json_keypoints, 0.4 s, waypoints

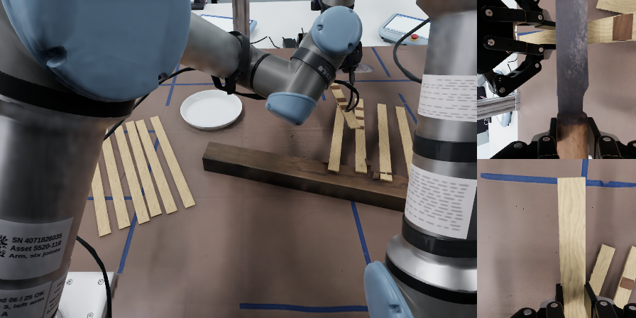R 662 -228 128, -1 0 -100, 9 -100 -1, 24. L 582 -141 168, 74 4 -67, -66 -6 -74, 30. Camera -149 -14 601, 70 3 -71, 2 -100 -3
{"right": {"points": [663.0, -228.7, 247.7, 660.2, -206.5, 127.8, 664.2, -249.9, 127.6]}, "left": {"points": [492.5, -145.9, 248.3, 565.4, -142.5, 149.9, 598.3, -139.5, 186.7]}}

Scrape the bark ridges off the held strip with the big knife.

{"right": {"points": [663.3, -228.4, 247.7, 661.6, -218.3, 127.7, 663.3, -238.2, 127.7]}, "left": {"points": [499.6, -151.9, 237.8, 586.1, -147.5, 154.1, 598.8, -146.2, 169.7]}}
